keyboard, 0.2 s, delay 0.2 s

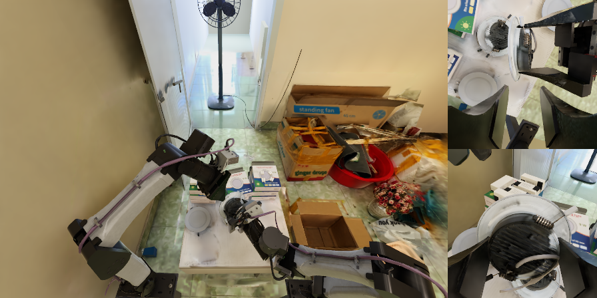R 40 632 304, -52 -3 85, 85 -6 52, 77. L -14 540 309, 64 76 9, 45 -28 -85, 39. Camera 837, 0 72 69, 100 0 0

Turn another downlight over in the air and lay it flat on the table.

R> x16 L> x1
